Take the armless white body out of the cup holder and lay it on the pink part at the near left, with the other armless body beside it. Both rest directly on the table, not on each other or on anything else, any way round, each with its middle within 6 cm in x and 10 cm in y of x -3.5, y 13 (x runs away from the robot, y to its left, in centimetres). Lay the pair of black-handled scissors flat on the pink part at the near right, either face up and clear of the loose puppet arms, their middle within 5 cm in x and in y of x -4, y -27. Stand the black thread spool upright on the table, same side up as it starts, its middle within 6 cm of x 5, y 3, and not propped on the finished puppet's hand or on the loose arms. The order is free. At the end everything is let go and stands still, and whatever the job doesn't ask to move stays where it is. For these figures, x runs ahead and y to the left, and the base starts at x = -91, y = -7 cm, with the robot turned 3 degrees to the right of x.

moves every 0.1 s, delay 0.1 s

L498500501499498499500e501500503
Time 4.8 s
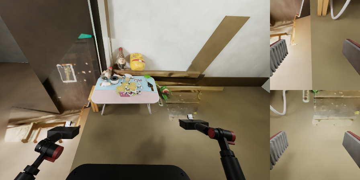C541 R597680377499569572600499502070e603638253 L400688364499567574600501501070e397640238 E500541

R502503498 L496498507498495497500e505500511
R502503497 L491497512496490495500e509500521
R501502498 L488495515493484492500e513498530
R501502498 L488493516491480489500e516496538
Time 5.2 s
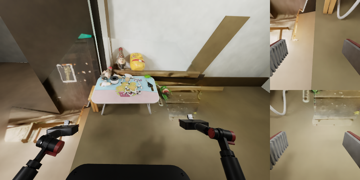C541 R597680377499569572600499502070e603638253 L395689366494572569599495514070e399639244 E500541

R501501499 L492490515490478487500e519492543
L499486512489476485500e521488547
L507482509488475484500e522483549
L514478506487476484500e523479549
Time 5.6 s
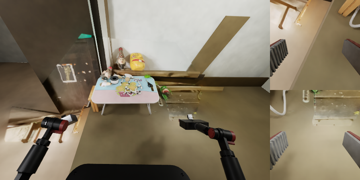C541 R597680377499569572600499502070e603638253 L392687370488586550584481551070e407635262 E500541

L522473502487477484500e523475547
L528469499487479485500e522473543
L530467496487482487500e520472538
L530466495488486489500e517472532
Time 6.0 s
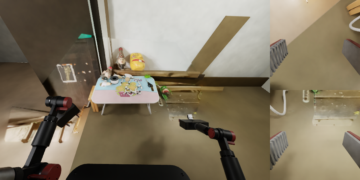C541 R597680377499569572600499502070e603638253 L402677368496596527555480581070e416625281 E500541

L526469495490490492500e514476525
L520475496493493494500e511481517
L512484499497496497500e507489509
L505493502e503496503
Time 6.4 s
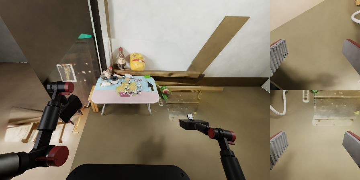C541 R597680377499569572600499502070e603638253 L411666365505599512539486591070e421616291 E500541

L501497502
L500498503
L500498503
L500498503
L500498502
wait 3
R489502501499499501500e495500504
R456506505496496503500e479499514
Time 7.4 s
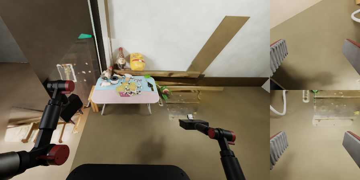C541 R597680377499570572600499502070e601637254 L412665364506599512539487591070e422616291 E500541

R416506509493493504500e461495527
R387498509491489503500e447489535
R373487505492486501500e439482537
R373476498494486499500e439476532
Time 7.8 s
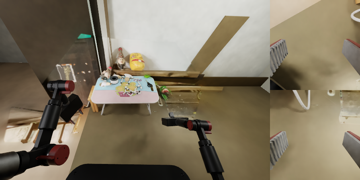C541 R559682380488577562599504515070e585634264 L412665364506599512539487591070e422616291 E500541

R389468493496486496500e445473526
R416469491498488495500e456475518
R450478493499493497500e474484510
R481491497e491494504
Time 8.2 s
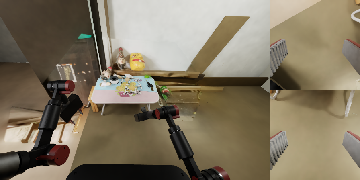C541 R516669377480581555594500533070e564625274 L412665364506599512539487591070e422616291 E500541

R497498500
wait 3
B505499499
B510498500
B514497500
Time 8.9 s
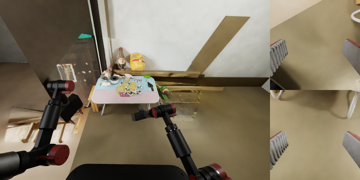C541 R513668376480581555594500534070e562623276 L412665365506599512539487591070e422616292 E500541

B517495500
B518495500
B518494501
B518495501
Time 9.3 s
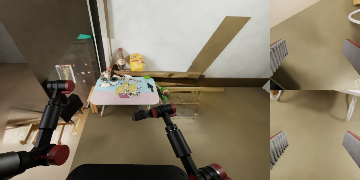C541 R513668377481581555594500533070e561623275 L412665366506599512539487591070e422616293 E500541

B518495501
B518495500
B518495500
B518495501
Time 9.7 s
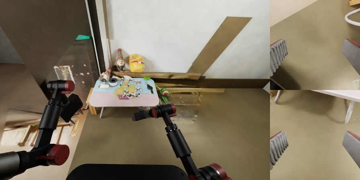C540 R513664377481581555595500533070e560619276 L412661367506599512540487591070e421612293 E500541

B518495501
B518494501
B518494501
B518494501
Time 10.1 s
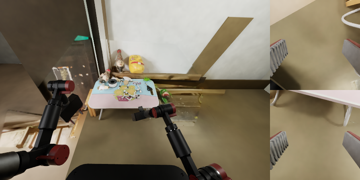C541 R515666374481581555594500533070e563621273 L414663364506599512539487591070e423614290 E500541

B518495501
B518495501
B518495501
B518495501
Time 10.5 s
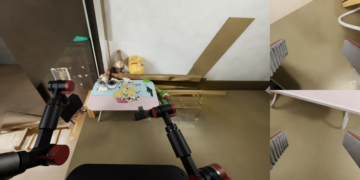C541 R515669374481581555594500533070e562624272 L414666363506599512540487591070e423616290 E500541

B518495501
B518495501
B518495501
B518495501
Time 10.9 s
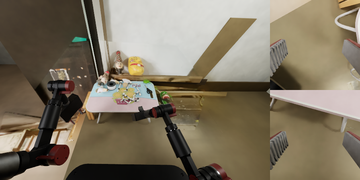C541 R512669379480581555594500534070e560624278 L411666367506599512539487591070e421616294 E500541

B518494501
B518494500
B518494500
B518495501
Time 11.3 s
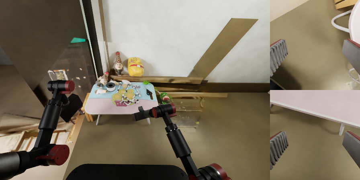C541 R514670375481581555594500533070e561624274 L413666364506599512539487591070e422617291 E500541

B519495501
B518495501
B518495501
B518495501
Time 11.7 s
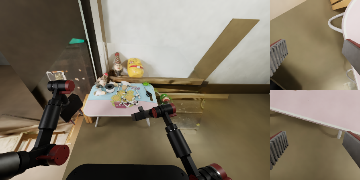C541 R515668379481581555595500532070e561623277 L414665369506599512540487591070e422616296 E500541

B518495501
B518495501
B518494501
B518494501
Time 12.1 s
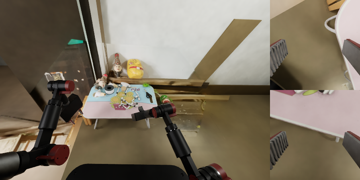C540 R516668381480581555594500534070e565623280 L415665370506599512539487591070e425615297 E500541

B518494501
B518495501
B518495501
B518495501
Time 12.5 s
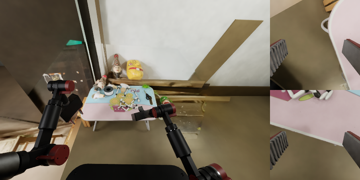C541 R514665378482581555595500532070e560620276 L413662369506599512541487590070e421613296 E500541

B518495501
B519495500
B519495501
B518495501
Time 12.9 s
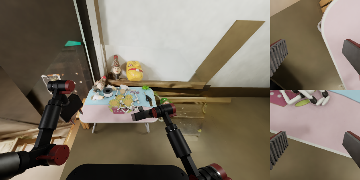C541 R516667376481581555594500533070e564621275 L415663365506599512540487591070e424614292 E500541

B518495501
B518494501
B518494501
B518494501
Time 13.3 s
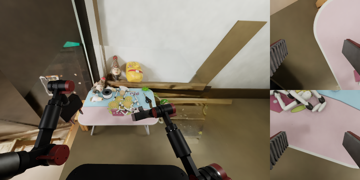C541 R516667372481581555594500533070e564622271 L415664361506599512539487591070e424615288 E500541

B518495501
B518495501
B518495500
B518495501
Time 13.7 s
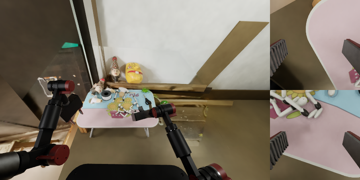C541 R509670380481581555594500533070e558624278 L408666368506599512539487591070e418617295 E500541

B518495501
B518495501
B518495501
B518495501
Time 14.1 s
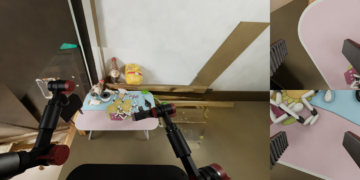C540 R513669375482581555595500531070e559623273 L412665366506599512541487590070e420616292 E500541

B518494501
B518494501
B518494501
B518495501
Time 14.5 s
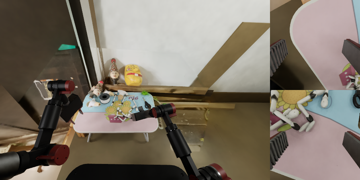C541 R512670376481581555594500533070e560625275 L411667365506599512539487591070e420617292 E500541

B518495501
B518495501
B518495501
B518495501
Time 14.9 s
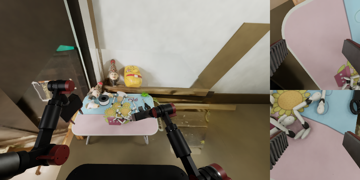C540 R514665376481581555594500533070e562620275 L414662366506599512540487591070e423612293 E500541

B518495501
B518495501
B518494501
B518494501
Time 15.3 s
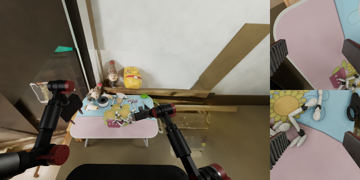C541 R511670376481581555594500533070e559624274 L410666364506599512539487591070e419617291 E500541

B518494500
B518495500
B518495501
B518495501
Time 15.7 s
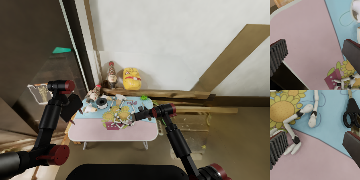C541 R514668375481581555594500533070e562623274 L413665364506599512539487591070e422615291 E500541

B518495501
B518495501
B518495501
B518495501
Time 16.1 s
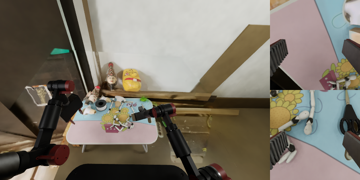C541 R513667376480581555594500533070e562622275 L413664365506599512539487591070e422614292 E500541

B518495501
B518494501
B518494501
B518494501
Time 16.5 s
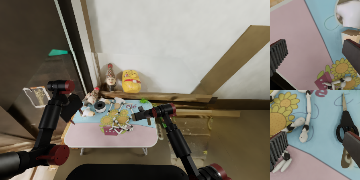C540 R509667378481581555595500532070e556622276 L408664368506599512540487591070e417614295 E500541

B519495501
B519495501
B518495501
B518495501
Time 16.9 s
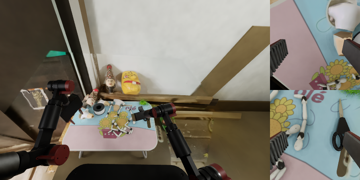C541 R513671376481581555594500533070e561626275 L412668365506599512539487591070e422619292 E500541

B518495501
B518495501
B518495501
B518494501
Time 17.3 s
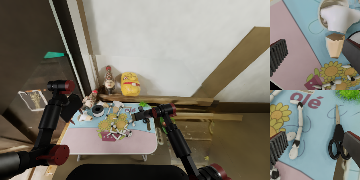C541 R517668375480581555594500534070e565623274 L416664363506599512539487591070e426615290 E500541

B518494501
B518494501
B518495501
B518495501
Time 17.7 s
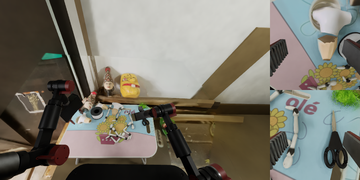C540 R512670378481581555594500533070e560624277 L411666367506599512539487591070e420617294 E500541

B518495501
B518495501
B518495501
B518495501
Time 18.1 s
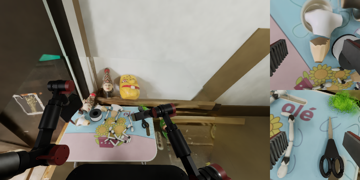C541 R514667377481581555595500532070e561622275 L413664368506599512540487591070e422614294 E500541

B513496500
B509497500
hold
hold
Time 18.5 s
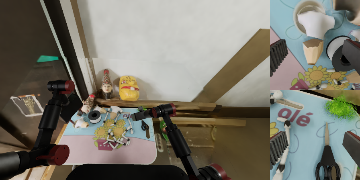C541 R514670376481581555594500533070e562624274 L413666365506599512540487591070e422617292 E500541

hold
hold
hold
R503504499500500500474 L503504499500500500491
R506508498499500500474 L507508497500500500491
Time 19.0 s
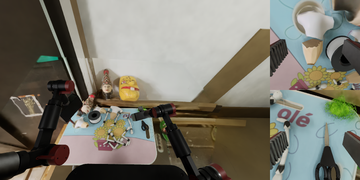C541 R511668376481582555595500532066e558623274 L410665366506599512540487591068e419616293 E500541

R508510497499501500483 L508510496500500500495
R507510498499501499494 L507510496
R507510498 L508510496
R507509498 L508509496
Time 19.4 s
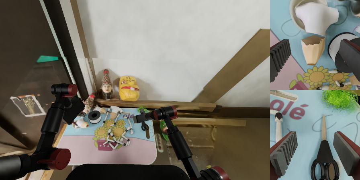C541 R514673375483583553595500531046e559624273 L413669364506599512541487590062e420617290 E500541

R505505498 L504505497
R504505498499500500500 L503506498
R505507498 L504508499
R504505499499500500500 L504507498
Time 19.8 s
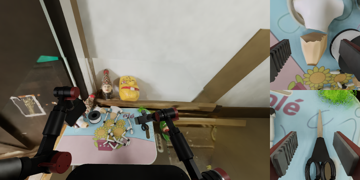C541 R516676374483583553595500531045e561626272 L415672364506599512540486590062e422619288 E500541

R503506499 L502506499
R503506499 L501507500
R503506499499500499500 L501507501
R503505499 L501505501
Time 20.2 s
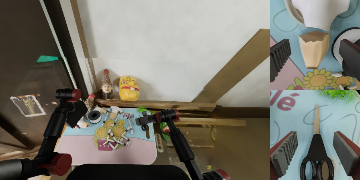C541 R518678373483584552595500531045e562626272 L416675363506599512540486590062e422619287 E500541

R501504499 L500504500
R500504500 L500505500
R500504500 L500505500
R501504500 L500504501
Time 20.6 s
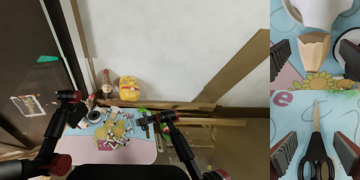C541 R518680373483584552595500531045e562626272 L417677363506599512541486590062e422620287 E500541

R501504500 L500504501
R500504500 L500503500
L500502500
R500502500 L500503500
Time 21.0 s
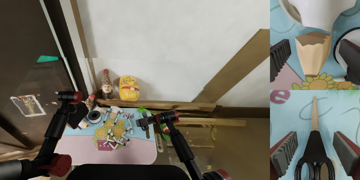C541 R519682373484584552595500531045e562626271 L417678364506599512541486590062e422620286 E500541

R500503500 L500503501
R500503500 L500503501
R500503500 L500504500
R500504500 L500504500
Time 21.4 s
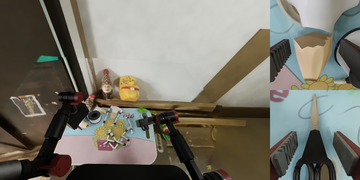C541 R519683373484584552595500531045e562626271 L417680364506599512541486590062e422620286 E500541

R500504500 L500504500
R500503500 L500503501
hold
hold
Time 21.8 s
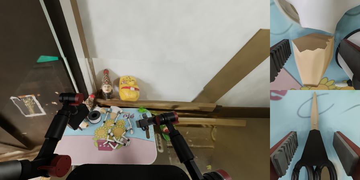C541 R519684374483584552595500531045e562627271 L417681364506599512541486590062e421620286 E500541

hold
hold
R500500500500500500460 L500500500499500500460
R500500500500500500460 L500500500499500500460
R500500500500500500466 L500499500500500500460
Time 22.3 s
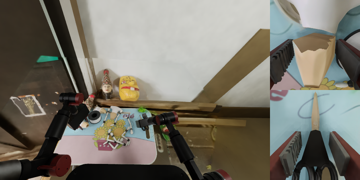C541 R518684374483584552595500531032e562627271 L417682364506599512541487590051e421620286 E500541

R500500500500500500472 L500500500500500500460
R500500500500500500472 L500500500500501500460
R500500500500500500472 L500500500500501500460
R500497500 L500496500
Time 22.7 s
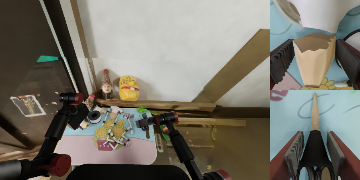C541 R518684374483584552595500531029e562627271 L417682364506599512541487590050e421620287 E500541

R500494500 L500491500
R500493499 L500490500
R500493498 L500490500
R499494498 L499490499
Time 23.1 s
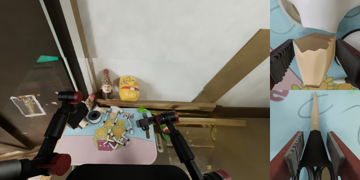C541 R519683373483584552595500531029e562627271 L417679364506599512540487591050e421620287 E500541

R499494497 L499489499
R500494496 L499490498
R500494496 L499491496
R500497498 L499495497
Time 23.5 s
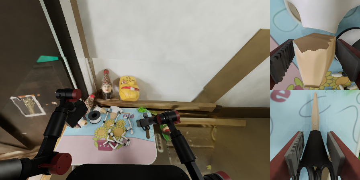C541 R520680372484584552595500530029e562627270 L416674363506599512540487591050e422619288 E500541

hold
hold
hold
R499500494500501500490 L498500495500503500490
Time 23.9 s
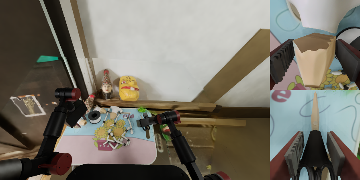C541 R520680371484584552595500530029e562628269 L416673363506599512540487590050e422619287 E500541

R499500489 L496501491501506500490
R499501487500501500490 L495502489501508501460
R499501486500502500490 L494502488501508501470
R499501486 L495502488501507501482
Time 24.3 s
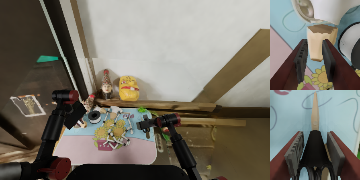C541 R520680367485584552596499529029e562629266 L415673359506599513549486586012e421622284 E500541

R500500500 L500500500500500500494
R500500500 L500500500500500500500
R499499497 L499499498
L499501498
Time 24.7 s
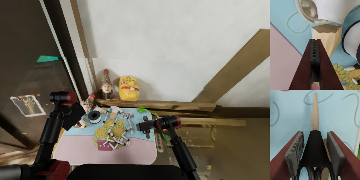C541 R519680365485584552596499528029e562630264 L414673358506599513553485584000e421623283 E500541

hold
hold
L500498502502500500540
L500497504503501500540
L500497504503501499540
